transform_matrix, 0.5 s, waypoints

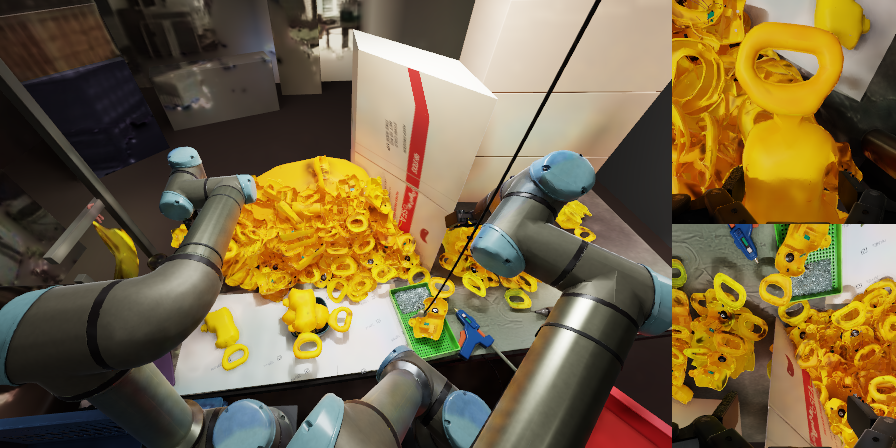R 376 -301 424, 49 -1 -87, 0 100 -1, 88. L 562 456 232, 5 11 -99, -51 86 7, 77. Camera -91 29 943, 69 0 -73, -2 -100 -2
right matrix: -0.871 0.001 0.490 0.376 -0.003 1.000 -0.007 -0.301 -0.490 -0.008 -0.871 0.424; gripper: 0.088
left matrix: -0.859 -0.509 0.050 0.562 -0.502 0.858 0.106 0.456 -0.096 0.066 -0.993 0.232; gripper: 0.077

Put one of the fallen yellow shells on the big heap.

left matrix: -0.860 -0.508 0.049 0.563 -0.501 0.859 0.107 0.456 -0.096 0.067 -0.993 0.217; gripper: 0.038
